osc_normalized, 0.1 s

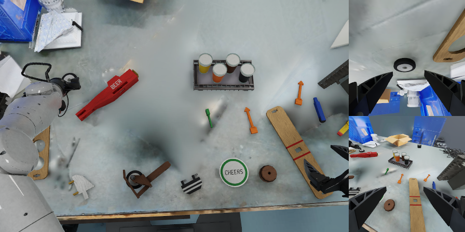R 261 -410 245, 75 30 -58, 39 -92 3, 89. L 639 403 45, 64 8 -76, -10 99 2, 85. Camera 120 6 1026, 34 -2 -94, -5 -100 0

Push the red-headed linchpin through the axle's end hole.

[0.000, 0.000, 0.000, 0.000, 0.000, 0.000, -0.98, -0.010, -0.011, -0.005, 0.001, -0.022, -0.026, -0.92]
